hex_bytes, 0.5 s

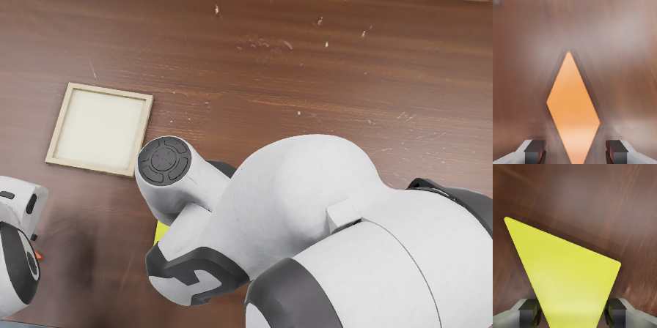R -101 1000 263, 0 100 0, -26 0 97, 49. L -364 994 204, -1 100 1, 29 -1 96, 46. Camera 1020, 0 94 34, 100 0 0

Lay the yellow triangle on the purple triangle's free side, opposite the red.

7FD7FF8058008008006E77FB8017FD800800800638
